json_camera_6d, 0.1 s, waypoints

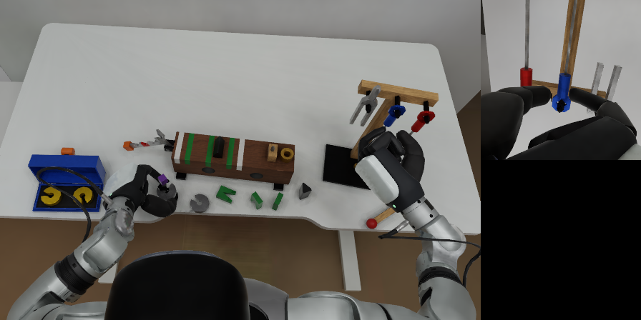R 294 -52 749, 31 -84 44, -95 -24 20, 21, tips -11 93 190, -11 130 193, -17 98 120, -37 101 116, -58 102 120. L -170 70 878, 47 15 87, -46 -80 39, 44, tips -6 73 201, -5 132 205, 5 92 125, 26 97 121, 46 100 126. Camera 868, 5 -45 -89
{"right": {"position": [0.294, -0.052, 0.749], "rotation": [0.061, 0.481, 0.875, -0.950, -0.240, 0.198], "gripper": 0.021, "thumb": [-0.011, 0.093, 0.190], "index": [-0.011, 0.130, 0.193], "middle": [-0.017, 0.098, 0.120], "ring": [-0.037, 0.101, 0.116], "little": [-0.058, 0.102, 0.120]}, "left": {"position": [-0.170, 0.070, 0.878], "rotation": [-0.751, 0.586, 0.303, -0.463, -0.795, 0.391], "gripper": 0.044, "thumb": [-0.006, 0.073, 0.201], "index": [-0.005, 0.132, 0.205], "middle": [0.005, 0.092, 0.125], "ring": [0.026, 0.097, 0.121], "little": [0.046, 0.100, 0.126]}}

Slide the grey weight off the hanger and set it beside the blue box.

{"right": {"position": [0.294, -0.052, 0.749], "rotation": [0.061, 0.483, 0.874, -0.950, -0.239, 0.198], "gripper": 0.027, "thumb": [-0.011, 0.094, 0.189], "index": [-0.011, 0.129, 0.192], "middle": [-0.017, 0.098, 0.120], "ring": [-0.037, 0.101, 0.116], "little": [-0.058, 0.102, 0.120]}, "left": {"position": [-0.170, 0.066, 0.873], "rotation": [-0.747, 0.588, 0.310, -0.463, -0.795, 0.392], "gripper": 0.033, "thumb": [-0.006, 0.073, 0.201], "index": [-0.005, 0.132, 0.205], "middle": [0.005, 0.092, 0.125], "ring": [0.026, 0.097, 0.121], "little": [0.046, 0.101, 0.126]}}
